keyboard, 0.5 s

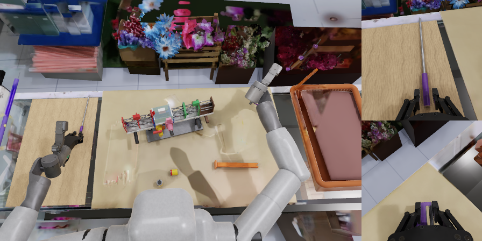R 395 1035 609, 39 79 48, 80 -3 -60, 20. L -504 1089 410, 3 62 78, 100 1 -4, 23. Camera 1125, -1 92 40, 100 1 0

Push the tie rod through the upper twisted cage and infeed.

R> x20 L> a1 f7 w3 x4
